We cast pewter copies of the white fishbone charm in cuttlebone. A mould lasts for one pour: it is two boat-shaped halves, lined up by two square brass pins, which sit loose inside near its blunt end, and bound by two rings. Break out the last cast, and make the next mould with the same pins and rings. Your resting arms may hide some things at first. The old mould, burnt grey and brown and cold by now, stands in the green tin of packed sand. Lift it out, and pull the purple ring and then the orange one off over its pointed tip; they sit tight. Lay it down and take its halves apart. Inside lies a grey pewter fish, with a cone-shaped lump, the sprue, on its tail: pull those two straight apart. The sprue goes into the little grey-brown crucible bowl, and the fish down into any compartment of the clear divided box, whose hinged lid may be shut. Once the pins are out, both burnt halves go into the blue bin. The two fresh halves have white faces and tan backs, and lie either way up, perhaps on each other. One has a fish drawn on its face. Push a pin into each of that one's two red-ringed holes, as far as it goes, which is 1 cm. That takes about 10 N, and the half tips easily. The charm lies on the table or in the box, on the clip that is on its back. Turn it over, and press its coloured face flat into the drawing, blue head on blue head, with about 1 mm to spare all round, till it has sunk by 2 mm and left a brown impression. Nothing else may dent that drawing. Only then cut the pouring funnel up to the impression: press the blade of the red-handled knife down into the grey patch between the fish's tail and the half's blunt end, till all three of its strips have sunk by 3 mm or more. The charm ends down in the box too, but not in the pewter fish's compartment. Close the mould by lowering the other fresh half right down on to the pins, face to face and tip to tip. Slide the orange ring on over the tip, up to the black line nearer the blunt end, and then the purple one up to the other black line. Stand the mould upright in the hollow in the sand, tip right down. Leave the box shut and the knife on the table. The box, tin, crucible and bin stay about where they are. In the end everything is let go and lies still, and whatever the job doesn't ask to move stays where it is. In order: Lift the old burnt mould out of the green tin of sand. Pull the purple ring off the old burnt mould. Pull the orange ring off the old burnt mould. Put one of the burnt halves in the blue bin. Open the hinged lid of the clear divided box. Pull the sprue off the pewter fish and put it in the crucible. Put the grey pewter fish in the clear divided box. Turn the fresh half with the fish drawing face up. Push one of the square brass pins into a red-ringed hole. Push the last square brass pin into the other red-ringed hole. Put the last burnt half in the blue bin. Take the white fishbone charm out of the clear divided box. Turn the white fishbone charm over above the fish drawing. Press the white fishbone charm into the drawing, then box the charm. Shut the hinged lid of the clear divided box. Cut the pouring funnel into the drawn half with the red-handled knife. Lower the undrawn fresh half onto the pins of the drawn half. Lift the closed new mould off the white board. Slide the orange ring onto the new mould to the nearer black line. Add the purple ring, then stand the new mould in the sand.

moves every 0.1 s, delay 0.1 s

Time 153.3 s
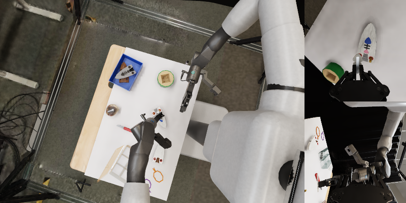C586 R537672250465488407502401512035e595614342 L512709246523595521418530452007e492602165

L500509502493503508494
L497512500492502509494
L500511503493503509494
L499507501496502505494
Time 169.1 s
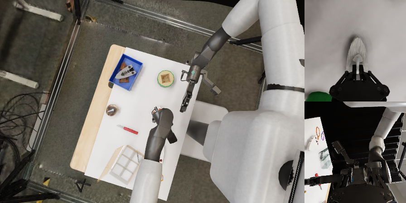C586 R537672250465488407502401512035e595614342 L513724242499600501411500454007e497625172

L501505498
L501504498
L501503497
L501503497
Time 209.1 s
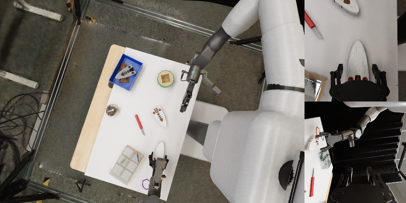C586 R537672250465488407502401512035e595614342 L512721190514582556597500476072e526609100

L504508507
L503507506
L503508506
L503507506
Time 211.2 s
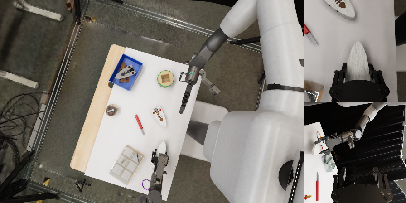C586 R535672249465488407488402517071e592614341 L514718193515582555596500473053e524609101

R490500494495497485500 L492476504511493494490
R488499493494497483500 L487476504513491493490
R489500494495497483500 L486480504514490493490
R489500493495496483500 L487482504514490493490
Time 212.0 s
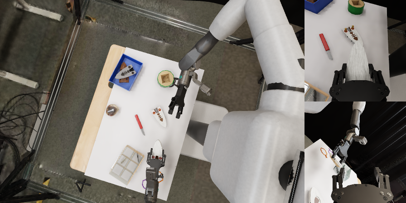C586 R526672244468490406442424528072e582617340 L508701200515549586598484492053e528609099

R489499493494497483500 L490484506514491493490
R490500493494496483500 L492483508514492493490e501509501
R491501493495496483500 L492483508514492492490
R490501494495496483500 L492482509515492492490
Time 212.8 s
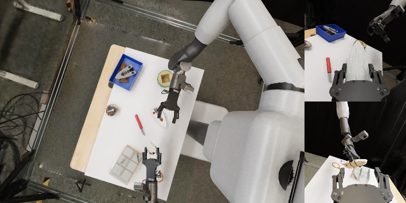C586 R518672239470489405411466532072e567615336 L501687207500510599593463503053e526616101

R491501493495496483500 L493483509515492492490
R492502494496495483500e479495490 L493484509514492492490
R492501494495495483500 L494483509514493492490
R491501494495496483500 L493482509515493492490
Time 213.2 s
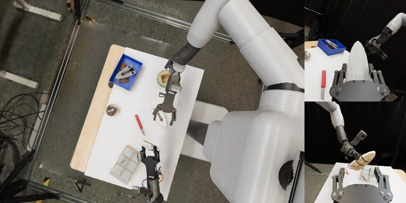C586 R513671237472488405404496529072e557613332 L498678211487487598586450505053e525622104

R492501493496496483500e497505497 L492482509515492492490
R492501494495496483500e509512503 L493482509515492492490e505520505
R489498495494497483500 L494481509515492492490e507521505
R489499495494496483500 L493481508515492491490
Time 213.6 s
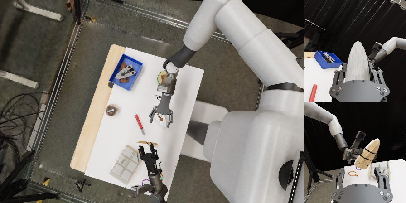C586 R509672234474488404405523522072e556616331 L494671214473469591579439503053e525629107

R490499494494496483500e508515501 L493481509515492491490
R491499494495497484500e510516502 L493482509514493493490
R491498497495498487500 L495485508513494494490
R492498497496498490500 L495488505510495495490e512518504
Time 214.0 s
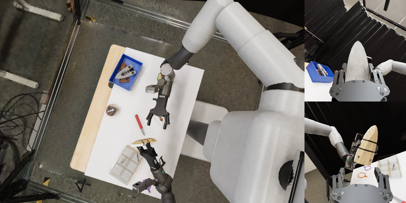C586 R506671232476486404412546515072e557620330 L491664217460456580572431498053e527636109

R496500497498499495500 L498493503505497497490e513512500
R495500497498498493500e503507499 L498498500
R494500496497497489500e503508499
R492499497496499489500
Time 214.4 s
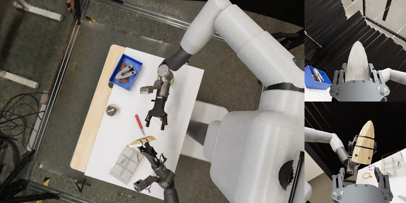C586 R504672231478486404417555511072e557622330 L491662218457454577570429496053e530639110

R493499497496498489500
R494500496496497489500
R493499496497498489500 Le508504498
R496500497498499493500 Le509505497
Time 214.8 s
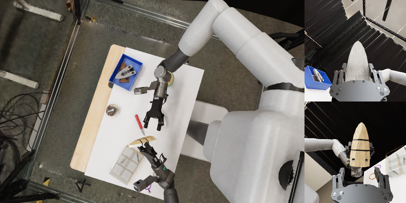C586 R501672230478484404429570505072e556623328 L491662218458453578570429496053e530639110

R499500498 L499500498
R499500499
hold
hold
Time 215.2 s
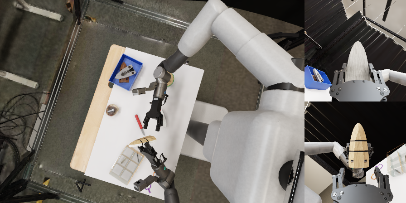C586 R501672230478484404430571504072e556624328 L491662218457453577570429496053e532640109

hold
hold
hold
hold
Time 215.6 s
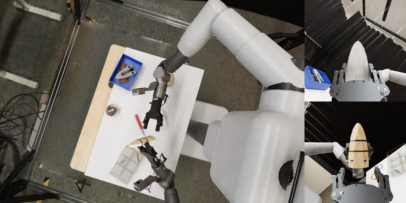C586 R501672229478483404430571504072e555624328 L491662218457453577570429496053e532640109

R496496493500501501500
R494493487
R495491486499502501500
R496493488
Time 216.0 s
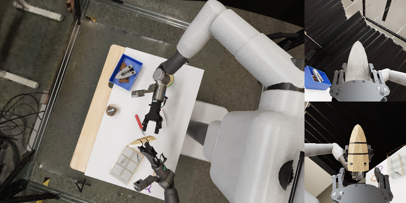C586 R499670226476483404429571505072e554624327 L491662218457453577570429496053e532640109

R497496489
R498497490
R499498495
R499498495
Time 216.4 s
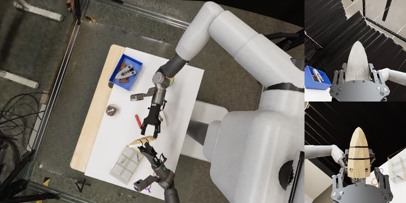C586 R498669222476483404429571505072e553624326 L491662218457453577570429496053e532640109

R498498494
R498497492e501504498
R498497492e501505499
R500498495
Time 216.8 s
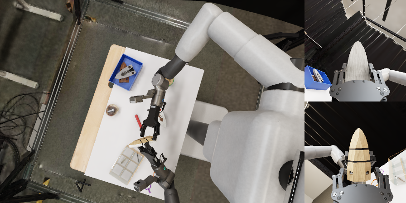C586 R497668220475483405429570505072e553625325 L491662218457453577570429496053e532640109

R501500498500499500460
R501500499500499500460
R500500499500500500460
R500500500500500500460
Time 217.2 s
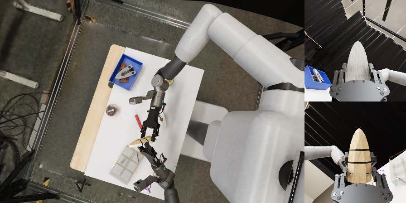C586 R497668219476483404429571505058e553626325 L491662218457453577570429496053e532640109

R501500500500500500460
R500500500500500500460
hold
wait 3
L500500500500500500518
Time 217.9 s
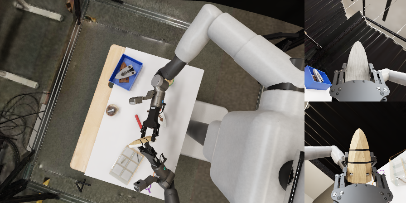C586 R497668219476483404429571505058e553626325 L491662218457453577570429496053e532640109

L500500500500500500518
L500500500500500500516
hold
hold
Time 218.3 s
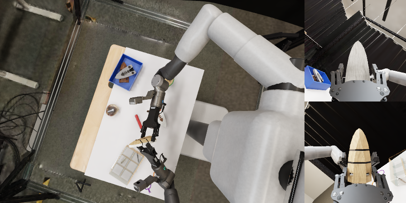C586 R497668219476483405429571505058e553626325 L491662218457453577570429496070e532640109

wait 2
L504504493
L507508488
L507511486
L503507492
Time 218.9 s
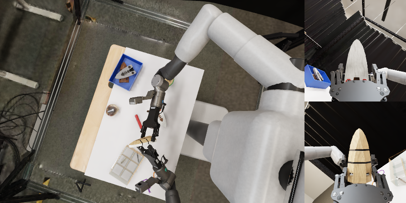C586 R497668219476483405429571505058e553626325 L493664215457453577570429496070e534640108

L502505493e511503496
L503504492e512503496
L503506491
L503505493
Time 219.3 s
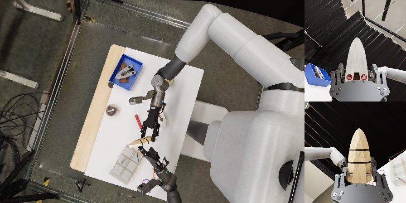C586 R497668219476483405429571505058e553626325 L494665212457453577570429496070e537641107

L502505493
L502505493
L502505494e510503497
L501503496e509503498
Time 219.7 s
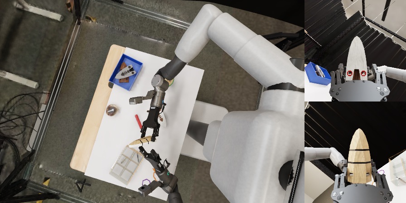C586 R497668219476483405429571505058e553626325 L495666210457453577570429496070e538641106

L499502497
L500501499
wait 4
R501507503506495505490 L503510491492501501500
R501513505511491509490 L506519481484501502500
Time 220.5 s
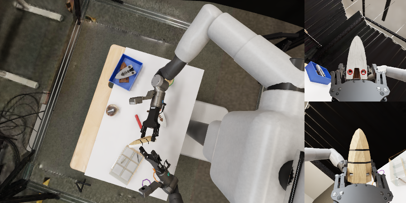C586 R498669219478484404429570505058e552625325 L496668209457455578570429497070e540640105

R497515508514490510490 L507523475480501503500
R498516508514490510490 L508522475480502503500
R498516509514489511490 L507522475481501502500
R499517509513489511490 L507521475481501502500
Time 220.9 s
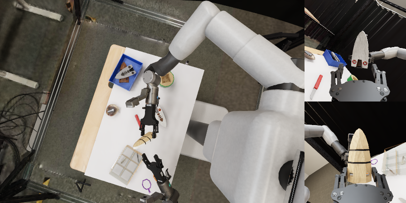C586 R498676222496502400417556505058e547620323 L499678198460479589573434517070e541627098

R498516509513490510490e490491494 L508521476481501502500
R499517508514490510490 L507521476481501502500
R498515508514489510490 L508522476481502502500
R497515508513489511490 L508522475481502502500
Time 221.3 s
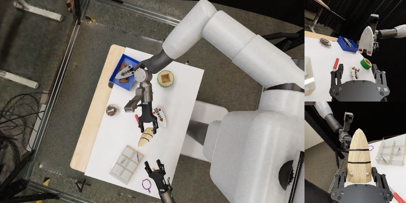C586 R498682225508520402411545502058e543616320 L502686190462500593576442531070e542617094

R498516509513489511490 L507521475480501503500
R499516509513489510490 L508521475481501503500
R498515508514490510490 L508521476481501502500
R498516508514490511490e494492494 L508522475481501501500
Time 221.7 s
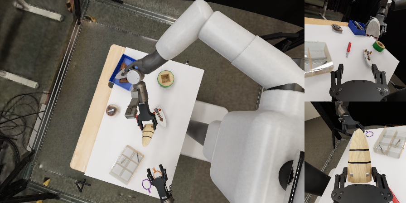C586 R498690229519543412405530494058e538611316 L505697178464528589579459545070e545606091

R499515508513489510490e495494495 L508521476481501502500
R499513506512489510490 L509522475481501502500
R498514507513489510490 L509521476481501502500
R499515508514489510490 L509522475481501502500
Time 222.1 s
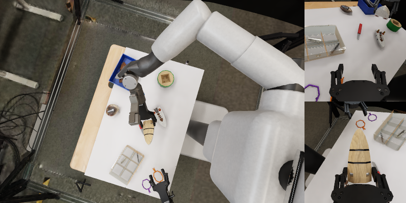C586 R498696232524559423403519484058e536607314 L507705169464548580581473553070e546600091

R500516508514489510490 L509521476481501502500
R500515508513489510490e496495495 L509521476481501501500
R500514508512490509490e498498497 L509519479483502501500
R500510504509492508490 L507516482486501501500
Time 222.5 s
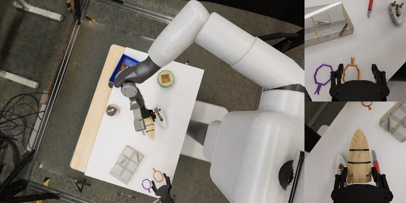C586 R497703236525577441404509472058e533603310 L510714159463567565582491556070e548595091

R501509503508493506490 L506513485488501501500
R501504502504496503490 L505507493494501501500
R501507504506495504490 L503502499
R500510506508493506490e499501498
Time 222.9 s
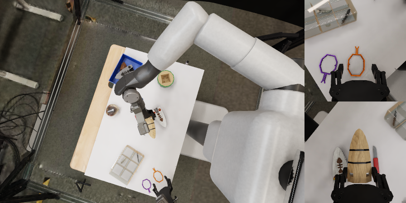C586 R497706238522585452407504464058e532602308 L512718154462574555583501556070e548594091

R501509504508493506490e499502498
R501504500503497503490
R501504501503497503490
R500506502505496504490
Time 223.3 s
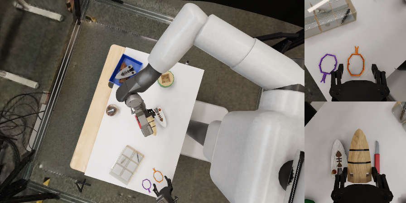C586 R496709240519590461409501458058e531601307 L512718154462574555583500556070e548594091

R501507503506495504490
R501507504506495504490
R501506504505495503490e500504499
R502503501503497501490e501505502
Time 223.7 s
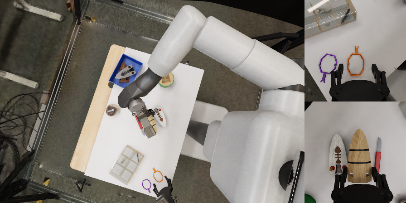C586 R496712241516594471413500452058e530601305 L512718154462574556583500556070e548594091

R502501498
hold
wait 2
R513501507
R523501512
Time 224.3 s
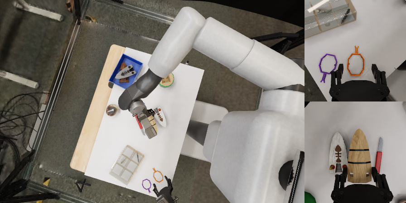C586 R498712241517594471413500451058e531601307 L512718154462574556583500556070e548594091

R521501512
R516501509499501500490e511503517
R514501509e512505517
R515501507
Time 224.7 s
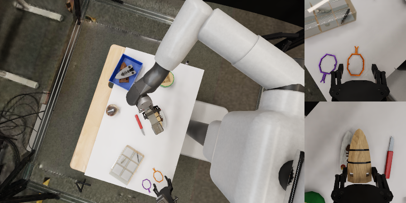C586 R505713246516594470412500452058e535601313 L512719154462574556583500556070e548594091

R513500504
R510501504
R506501504
R503503503
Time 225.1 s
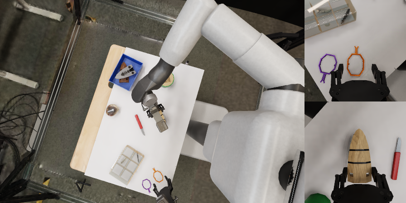C586 R510713247517594470412500452058e537602316 L512719154462574556583500556070e548594091

R502505502e503509504
R502507502e504511504
R503508501
R501505501
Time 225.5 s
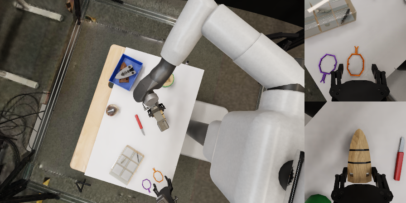C586 R510715248517594470412500452058e538604317 L512719154462574556583500556070e548594091

R500502501
hold
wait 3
R500503500
R500506500
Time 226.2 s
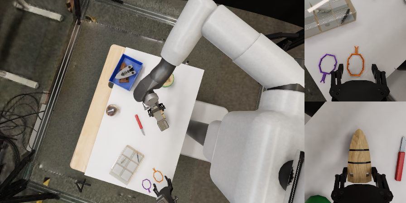C586 R510716248516594470412500452058e538605317 L512719154462574556583500556070e548594091

R501506500
R501506499
R500506499
R500505499
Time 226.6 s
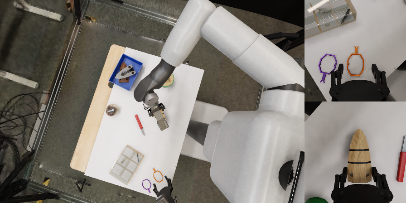C586 R510719248516594470412500453058e538606317 L512719154462574556583500556070e548594091

R500505499
R501506499
R501507500e501509500
R501506500e502509500
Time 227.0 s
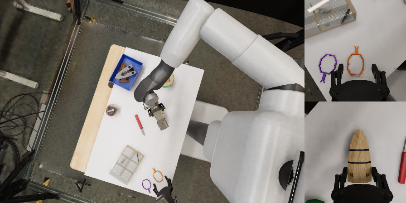C586 R510721248516594470412500452058e538608316 L512719154462574556583500556070e548594091

R500505499
R500505499
R500500500
hold
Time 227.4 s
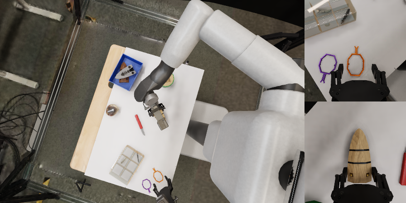C586 R510722248517594469412500452058e538609316 L512719154462574556583500556070e548594091

R500499500
hold
R500500500500500500514
R500500500500500500510
R500500500500500500509
